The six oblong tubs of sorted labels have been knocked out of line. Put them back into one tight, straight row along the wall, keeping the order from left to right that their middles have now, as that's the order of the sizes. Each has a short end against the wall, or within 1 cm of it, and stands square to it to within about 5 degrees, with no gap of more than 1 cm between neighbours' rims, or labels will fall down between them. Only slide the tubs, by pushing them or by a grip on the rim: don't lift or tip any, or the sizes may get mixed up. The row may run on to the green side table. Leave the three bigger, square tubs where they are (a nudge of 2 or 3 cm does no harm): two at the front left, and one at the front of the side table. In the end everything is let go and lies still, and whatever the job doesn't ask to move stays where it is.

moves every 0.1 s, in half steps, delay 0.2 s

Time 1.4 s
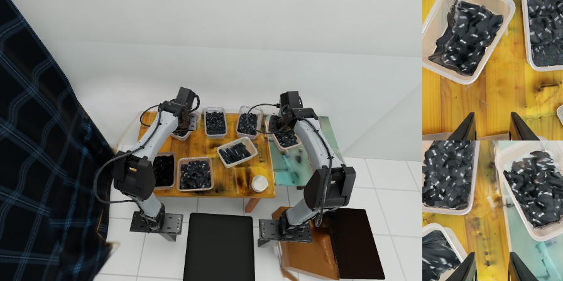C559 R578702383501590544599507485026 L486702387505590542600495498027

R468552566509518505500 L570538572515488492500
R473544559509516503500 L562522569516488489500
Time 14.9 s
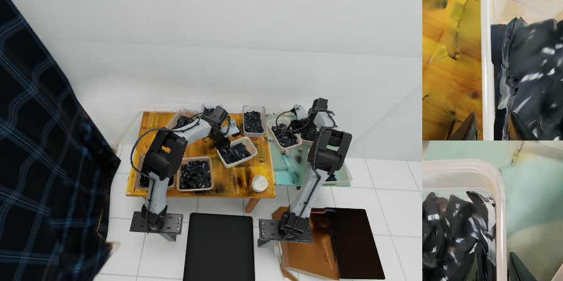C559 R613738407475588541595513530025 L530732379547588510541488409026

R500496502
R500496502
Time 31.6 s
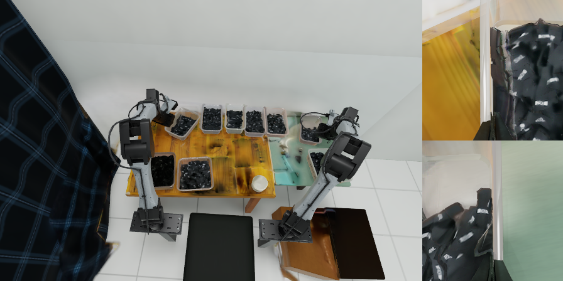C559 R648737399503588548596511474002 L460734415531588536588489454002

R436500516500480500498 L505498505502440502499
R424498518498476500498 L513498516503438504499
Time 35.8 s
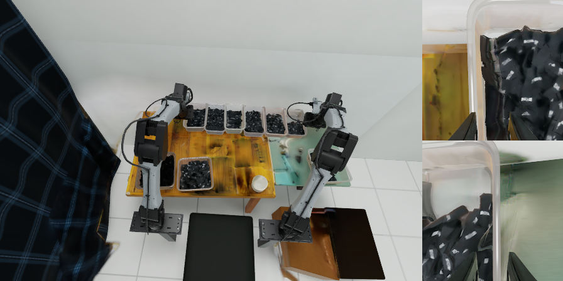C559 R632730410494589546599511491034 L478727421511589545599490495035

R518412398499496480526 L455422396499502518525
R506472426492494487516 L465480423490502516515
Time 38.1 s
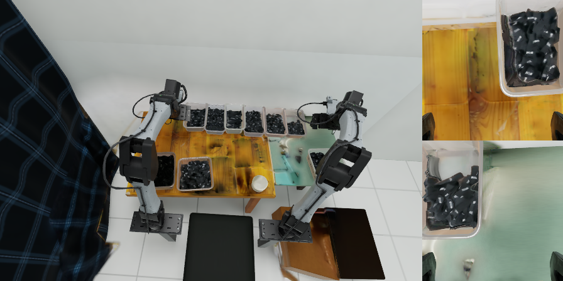C559 R636709393503588547600500493089 L471706405503588547600500494089

hold
hold
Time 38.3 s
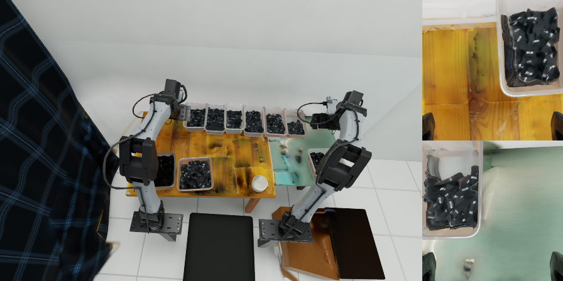C559 R636709393503588547600500493089 L471706405503588547600500494089

hold
hold
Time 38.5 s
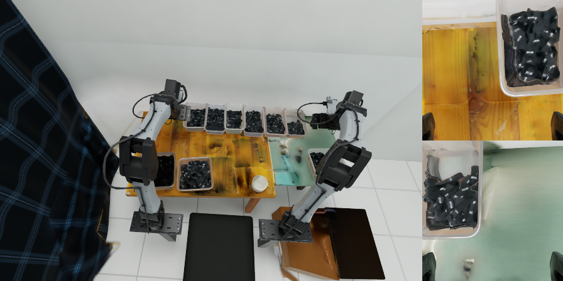C559 R636709393503588547600500493089 L471706405503588547600500494089

hold
hold
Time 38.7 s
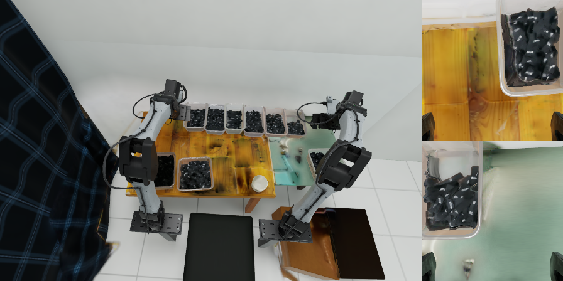C559 R636709393503588547600500493089 L471706405503588547600500494089

hold
hold
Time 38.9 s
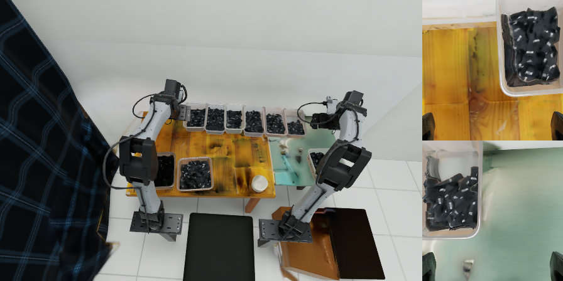C559 R636709393503588547600500493089 L471706405503588547600500494089

done
